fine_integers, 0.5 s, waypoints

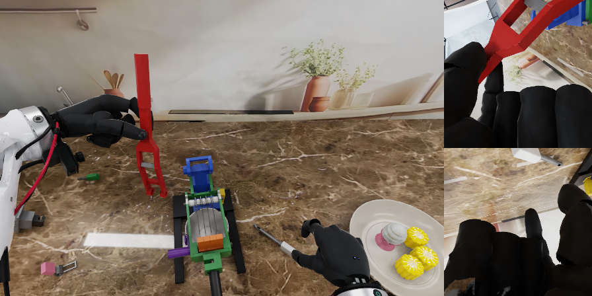R 381 -178 98, 48 68 -56, -84 54 -5, 31, tips 2 -126 201, 13 -164 191, -25 -133 94, -8 -135 88, 8 -125 80. L 494 122 321, -19 -98 5, 89 -19 -42, 10, tips 1 141 194, 6 152 184, -23 131 94, -13 128 84, 4 124 76. Camera 160 -10 625, 69 0 -73, 0 -100 0
38116,-17765,9824,-10794,19265,5109,3102,203,-12575,20112,1331,-16432,19136,-2550,-13331,9392,-792,-13538,8786,815,-12481,7980,49411,12179,32119,11045,14210,-16887,974,54,14050,19438,613,15225,18394,-2275,13073,9409,-1310,12836,8444,442,12365,7590

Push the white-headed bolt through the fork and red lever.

38193,-19401,4686,-9312,20228,4649,3003,203,-12568,20114,1330,-16434,19137,-2550,-13331,9392,-792,-13539,8786,827,-12472,7993,49415,12198,32123,11044,14208,-16883,0,32,14041,19448,601,15254,18415,-2275,13073,9409,-1311,12837,8443,442,12365,7589
